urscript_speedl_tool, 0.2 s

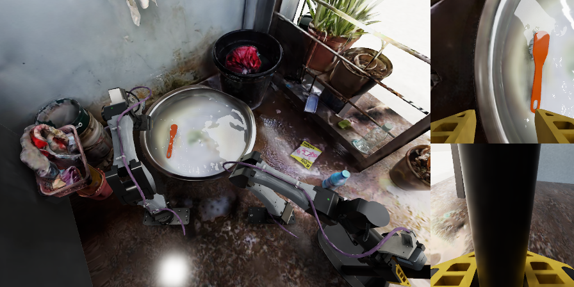R 456 599 -35, 61 6 -79, -79 -7 -61, 22. L -329 726 513, -1 89 45, 100 1 1, 43. Camera 958, -1 87 50, 100 2 0

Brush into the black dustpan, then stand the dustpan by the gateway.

speedl(in_tool([-0.064, 0.004, -0.005, -0.03, -0.07, -0.01]), a=5) # right
rq_move(255) # right
speedl(in_tool([0.000, 0.000, 0.000, 0.00, 0.00, 0.00]), a=5) # left
rq_move(133) # left
